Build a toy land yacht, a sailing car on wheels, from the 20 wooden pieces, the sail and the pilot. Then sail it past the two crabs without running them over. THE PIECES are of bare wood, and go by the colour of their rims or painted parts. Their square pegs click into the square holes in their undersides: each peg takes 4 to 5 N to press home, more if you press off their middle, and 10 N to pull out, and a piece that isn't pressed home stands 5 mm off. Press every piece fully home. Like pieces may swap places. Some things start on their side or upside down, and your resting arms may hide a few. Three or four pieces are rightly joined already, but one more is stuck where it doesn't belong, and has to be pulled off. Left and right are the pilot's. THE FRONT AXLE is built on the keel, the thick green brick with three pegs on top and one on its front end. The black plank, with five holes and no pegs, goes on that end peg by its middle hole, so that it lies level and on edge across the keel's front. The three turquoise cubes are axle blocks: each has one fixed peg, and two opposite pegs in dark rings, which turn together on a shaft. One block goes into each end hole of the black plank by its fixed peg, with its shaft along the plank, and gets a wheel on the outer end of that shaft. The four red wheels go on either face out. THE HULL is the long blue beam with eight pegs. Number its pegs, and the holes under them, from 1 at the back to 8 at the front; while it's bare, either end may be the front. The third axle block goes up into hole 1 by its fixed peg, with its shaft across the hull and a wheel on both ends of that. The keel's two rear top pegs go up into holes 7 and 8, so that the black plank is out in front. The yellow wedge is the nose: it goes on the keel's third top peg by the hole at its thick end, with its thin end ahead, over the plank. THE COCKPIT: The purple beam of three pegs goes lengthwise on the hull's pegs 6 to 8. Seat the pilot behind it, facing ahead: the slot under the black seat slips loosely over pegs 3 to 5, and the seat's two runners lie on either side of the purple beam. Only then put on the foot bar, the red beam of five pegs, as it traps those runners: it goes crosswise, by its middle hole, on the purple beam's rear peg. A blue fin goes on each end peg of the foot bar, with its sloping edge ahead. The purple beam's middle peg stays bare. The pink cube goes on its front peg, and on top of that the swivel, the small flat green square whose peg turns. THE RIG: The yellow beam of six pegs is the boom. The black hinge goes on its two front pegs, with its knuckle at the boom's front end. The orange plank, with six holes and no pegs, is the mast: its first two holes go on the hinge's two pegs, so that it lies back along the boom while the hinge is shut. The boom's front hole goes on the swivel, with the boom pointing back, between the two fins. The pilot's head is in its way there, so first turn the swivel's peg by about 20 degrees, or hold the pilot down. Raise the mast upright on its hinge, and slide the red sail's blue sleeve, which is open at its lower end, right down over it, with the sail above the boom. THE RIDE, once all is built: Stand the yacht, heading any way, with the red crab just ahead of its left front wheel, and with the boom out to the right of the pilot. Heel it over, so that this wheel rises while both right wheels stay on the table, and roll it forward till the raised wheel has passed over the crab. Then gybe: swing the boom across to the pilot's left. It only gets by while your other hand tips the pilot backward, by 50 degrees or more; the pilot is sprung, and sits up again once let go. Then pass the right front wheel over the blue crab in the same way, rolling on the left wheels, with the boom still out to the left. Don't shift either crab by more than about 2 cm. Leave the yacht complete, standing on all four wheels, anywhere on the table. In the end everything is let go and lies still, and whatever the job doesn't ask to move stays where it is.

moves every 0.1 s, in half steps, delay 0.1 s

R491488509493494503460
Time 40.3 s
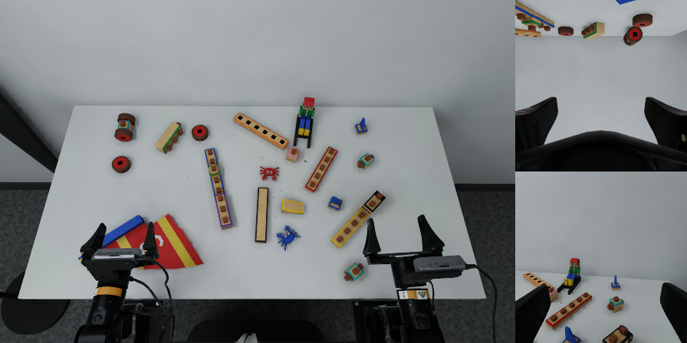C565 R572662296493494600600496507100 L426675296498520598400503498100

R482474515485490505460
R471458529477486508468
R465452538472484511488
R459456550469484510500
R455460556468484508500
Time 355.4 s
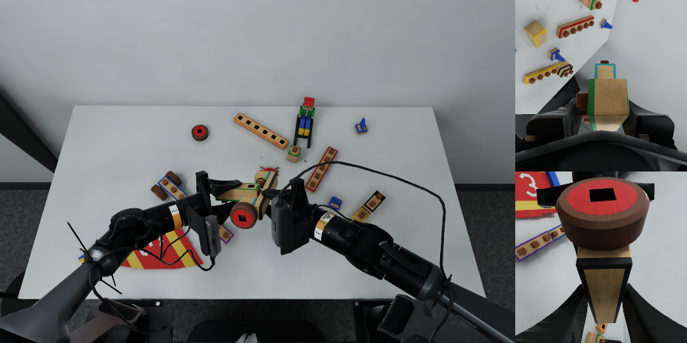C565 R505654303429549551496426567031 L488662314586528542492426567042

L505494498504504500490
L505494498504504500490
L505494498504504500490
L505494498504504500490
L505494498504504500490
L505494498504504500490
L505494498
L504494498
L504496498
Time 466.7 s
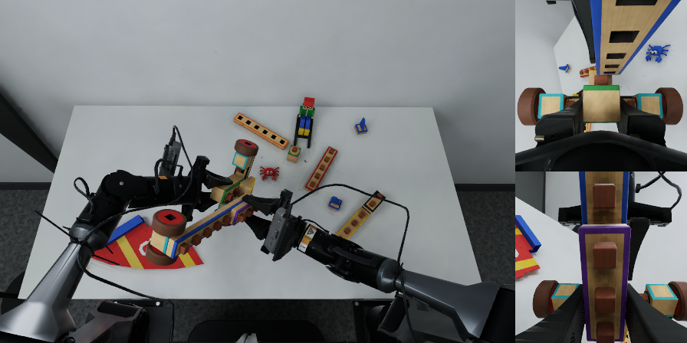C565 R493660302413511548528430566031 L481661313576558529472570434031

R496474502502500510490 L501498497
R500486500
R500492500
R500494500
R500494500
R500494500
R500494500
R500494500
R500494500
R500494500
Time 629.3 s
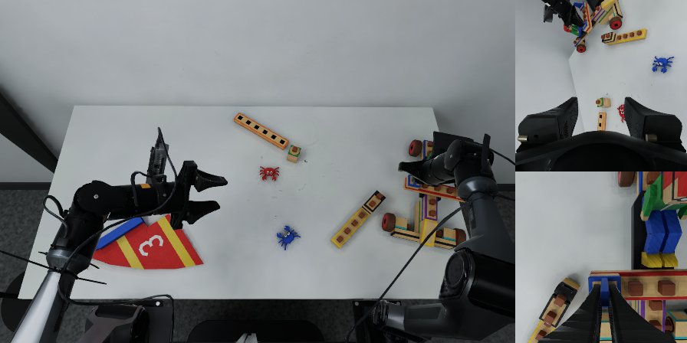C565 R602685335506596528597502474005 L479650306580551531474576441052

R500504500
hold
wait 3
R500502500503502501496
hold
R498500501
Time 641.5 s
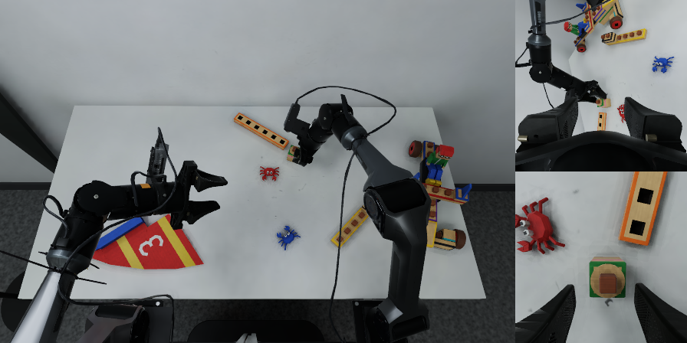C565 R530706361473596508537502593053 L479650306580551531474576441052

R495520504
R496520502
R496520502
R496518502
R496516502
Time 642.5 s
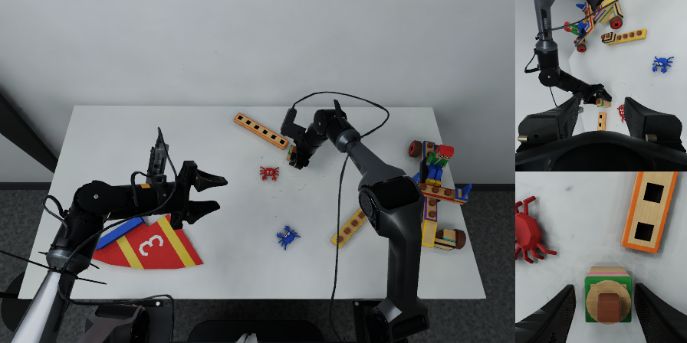C565 R528712362473596509538502593053 L479650306580551531474576441052

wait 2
R500500500500502500464
R500500500500502500464
R500500500500500500479
R500500500500500500487
R500500500500500500487
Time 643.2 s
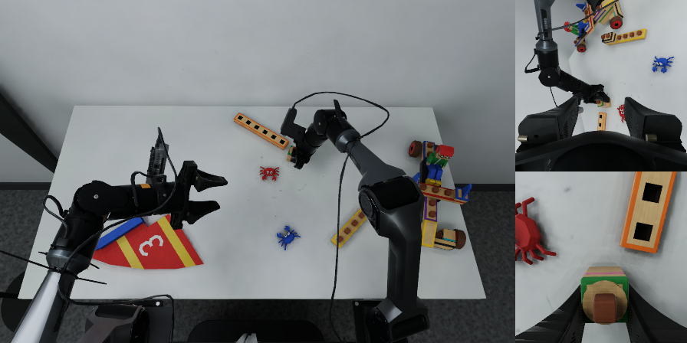C565 R528712362473596509538502592030 L479650306580551531474576441052

R500500500500500500487
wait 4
R510468502500504500490
R519436502503506501490
R543428502503514501490
R566424505503522501490
R587434507504528498490
R568460500499520498490
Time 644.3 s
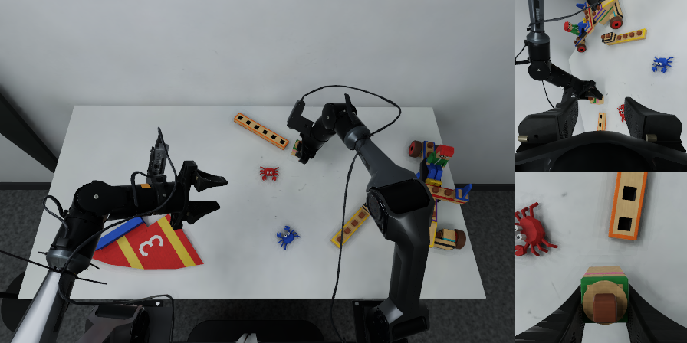C565 R533703363472595512546502589030 L479650306580551531474576441052

R567464493501520497490
R573460491501522497490
R584452490504526498490
R566460494504518498490
R565458492504520498490
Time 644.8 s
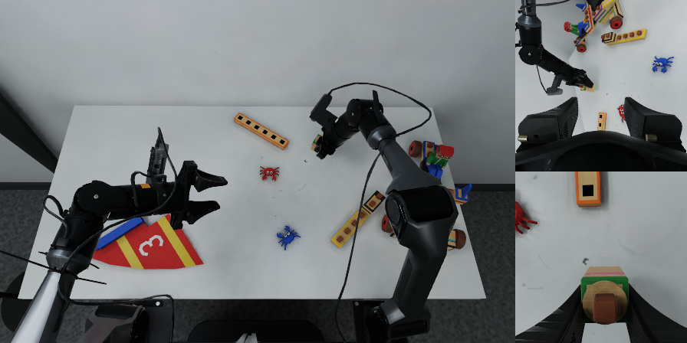C565 R546697363475595517559501580030 L479650306580551531474576441052

R570456490504522498490
R581450485504526498490
R565460488504520498490
R563458484505520498490
R569456477505522498490
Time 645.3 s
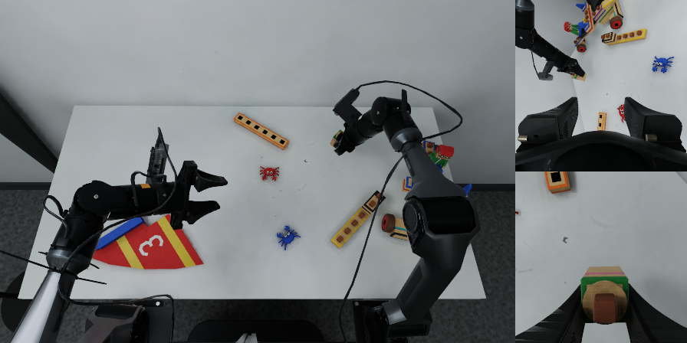C565 R558690362477595523571500571030 L479650306580551531474576441052

R581450476506528499490
R563460484506522499490
R562460481505522498490
R567458474507524497490
R578452469508528498490
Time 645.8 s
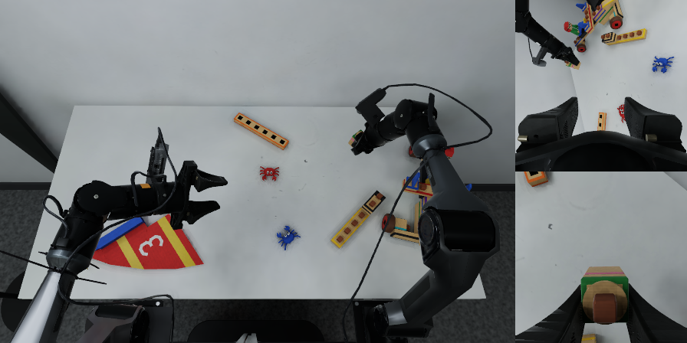C565 R569684358481594528581499559031 L479650306580551531474576441052

R560462477507522497490
R561464474507522497490
R566464466507526497490
R576460459508530498490
R580460455508534498490
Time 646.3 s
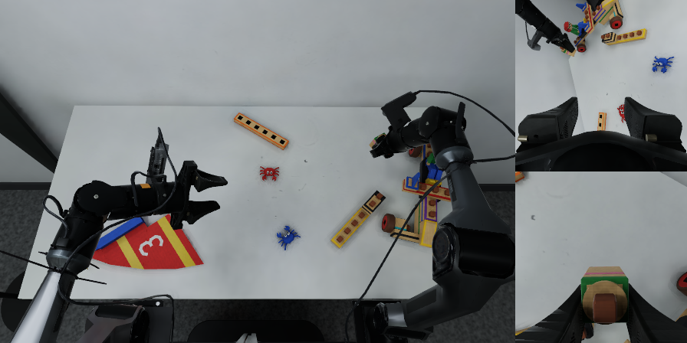C565 R580678352486593534589497545031 L479650306580551531474576441052

R578464449507534497490
R573470449507532497490
R571476443505534498490
R569482440504536498490
R564486442504532498490
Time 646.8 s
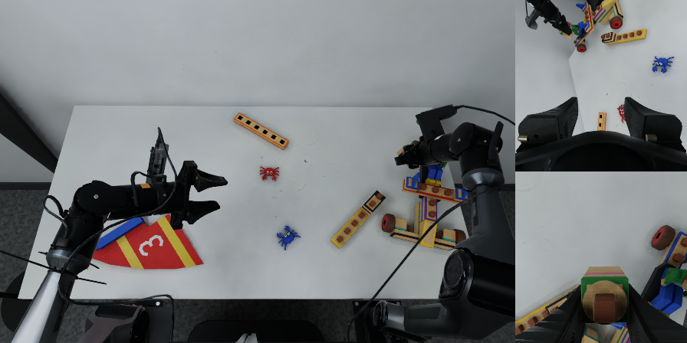C565 R594673342494592539597497523031 L479650306580551531474576441052

R559494438502532499490
R558500434499534498490
R551502437497532499490
R547510435496532500490
R545518431495532502490
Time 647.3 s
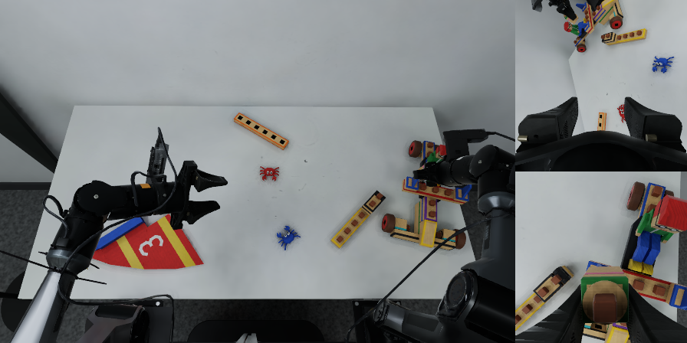C565 R604674330501593537600499500031 L479650306580551531474576441052

R540520433495530502490
R534524440495528502490
R527526448494524501490
R523526454494520501490
R519518465496516500490
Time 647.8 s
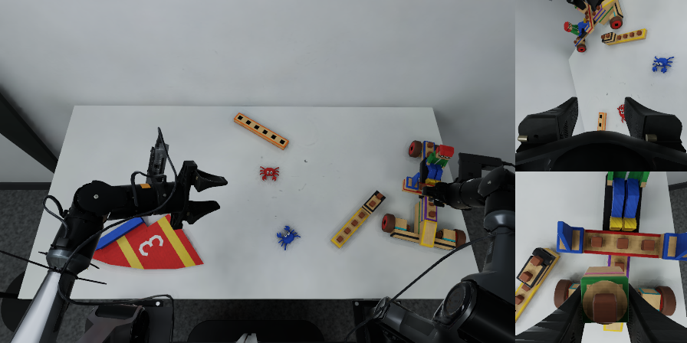C565 R610680318503595531598503481031 L479650306580551531474576441052

R515516475499510498490
R513514485500506496490
R510514489
R511512491501504497490
R511512491
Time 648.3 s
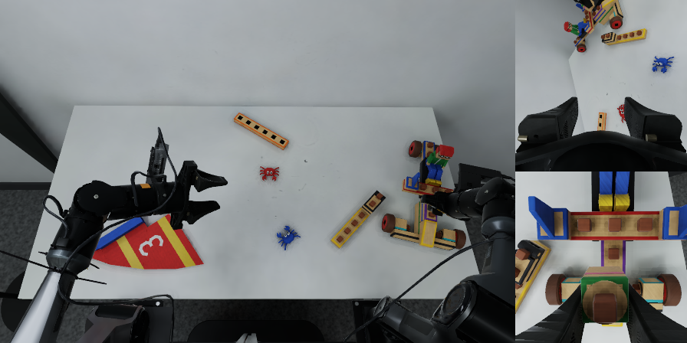C565 R611685315504596529597503476031 L479650306580551531474576441052

R512510492
R508512494
R508510494499502498490
R506506495
R507502497
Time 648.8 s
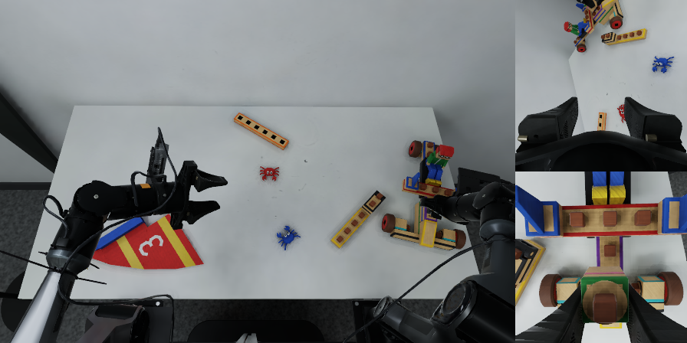C565 R611688314505596529596503474031 L479650306580551531474576441052

R507502497
R507502497
R507502497
R507502497
R505502498
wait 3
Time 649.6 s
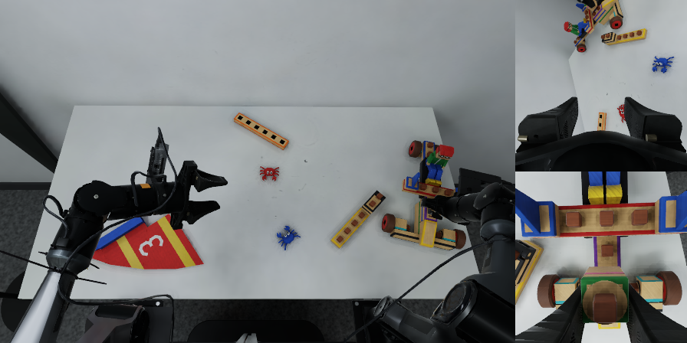C565 R612688313505596529596503473031 L479650306580551531474576441052

hold
R504506498
R505510498496498500490
R505510498
R504510498
R502508499
R500506500
hold
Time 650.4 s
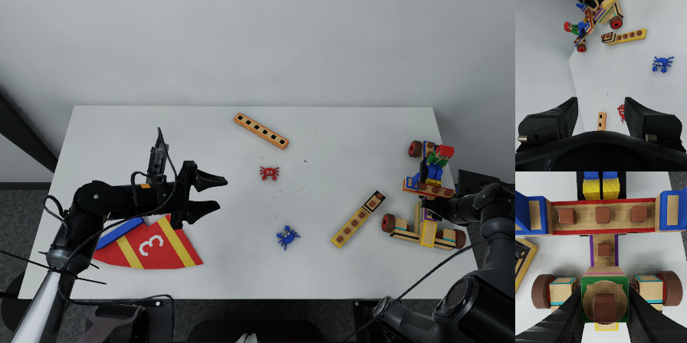C565 R613690313505596527596503473031 L479650306580551531474576441052

hold
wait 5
R500502500
R500504500
R499506503
R499506503
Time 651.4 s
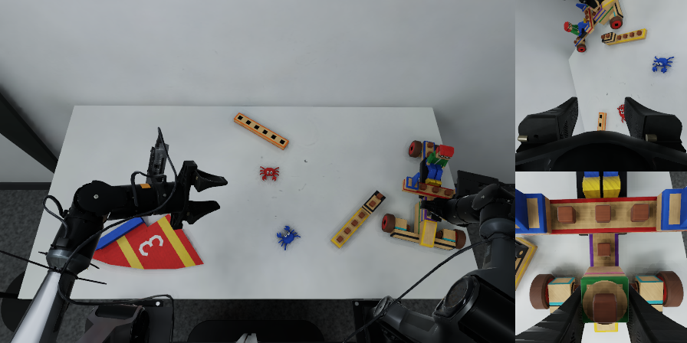C565 R613691313505596527596502474031 L479650306580551531474576441052

R498506501
R498504501
R498504501
hold
hold
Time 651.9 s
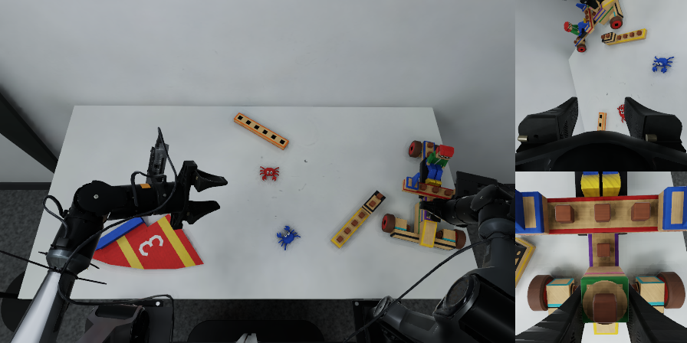C565 R613692313505596527596502473031 L479650306580551531474576441052

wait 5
R495510494499500503490
R491522489495498504490
R485530482492498506490
R483536477490500507490
R479540472487500510490
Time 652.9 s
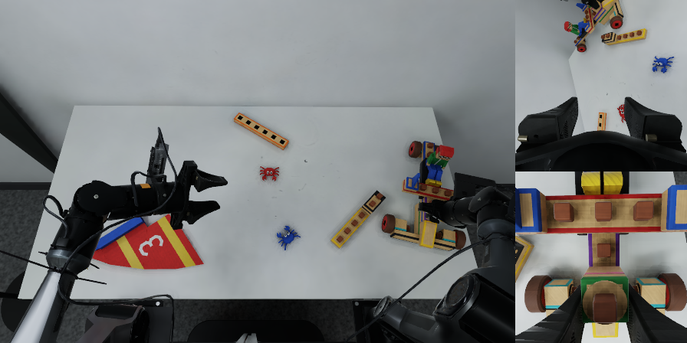C565 R613693313505596527597502474031 L479650306580551531474576441052

R474542468483500512490
R470548459482498513490
R465552452482498513490
R468550455481498517490
R469548457481498522490
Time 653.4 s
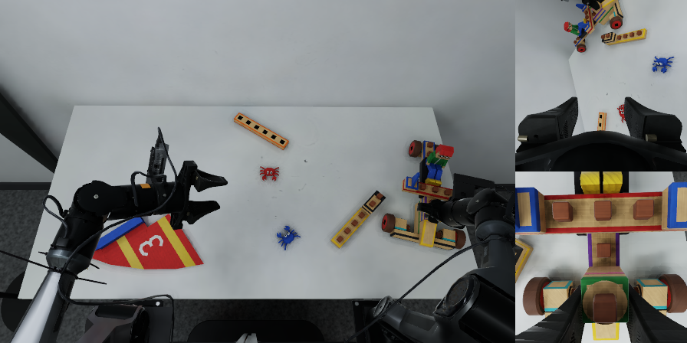C565 R613694313506595529597501474031 L479650306580551531474576441052

R473540460478498519490
R474540461473498517490
R471542460471498513490
R469544457472500511490
R471542456476500511490
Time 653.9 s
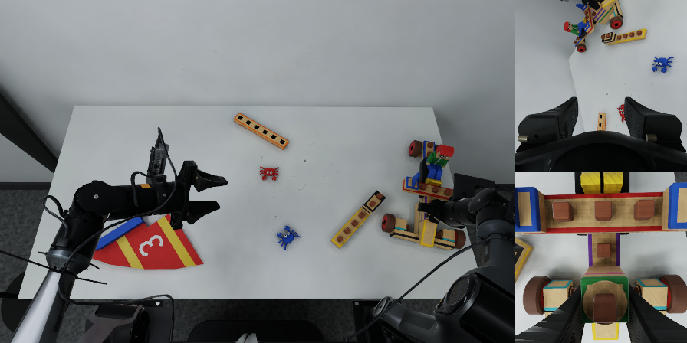C565 R613694313506596528597502474031 L479650306580551531474576441052

R472542458482500515490
R483524473489500509490
R493506490497498503490
R497498497499500503490
R500496500501500502490
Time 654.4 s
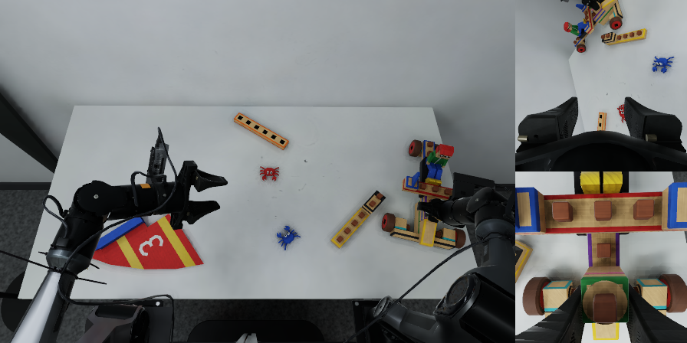C565 R613694313506596528596501474031 L479650306580551531474576441052

hold
R497500497
R498500496
R498500496
R498500496
R498500496
R498500496
R498500496
R498500496
